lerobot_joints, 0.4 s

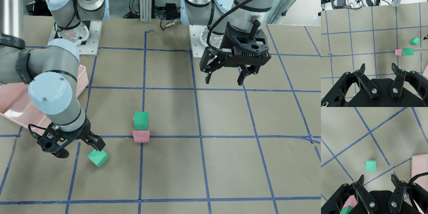R joints 95 -65 89 -114 -90 37, 620 -180 131, -1 0 -100, -52 -85 0, 87. L joints -92 -88 -96 -74 91 1, 523 227 337, 20 0 -98, -5 -100 -1, 87. Camera 865 17 797, -49 6 -87, 2 100 6
{"right_j1.pos": 95.4, "right_j2.pos": -65.5, "right_j3.pos": 89.3, "right_j4.pos": -114.2, "right_j5.pos": -90.1, "right_j6.pos": 36.7, "right_grip.pos": 99, "left_j1.pos": -91.8, "left_j2.pos": -87.9, "left_j3.pos": -95.7, "left_j4.pos": -74.4, "left_j5.pos": 90.5, "left_j6.pos": 1.2, "left_grip.pos": 99}

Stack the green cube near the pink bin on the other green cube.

{"right_j1.pos": 97.1, "right_j2.pos": -58.3, "right_j3.pos": 88.4, "right_j4.pos": -121.1, "right_j5.pos": -90.3, "right_j6.pos": 45.7, "right_grip.pos": 100, "left_j1.pos": -91.8, "left_j2.pos": -87.9, "left_j3.pos": -95.7, "left_j4.pos": -74.4, "left_j5.pos": 90.5, "left_j6.pos": 1.2, "left_grip.pos": 100}
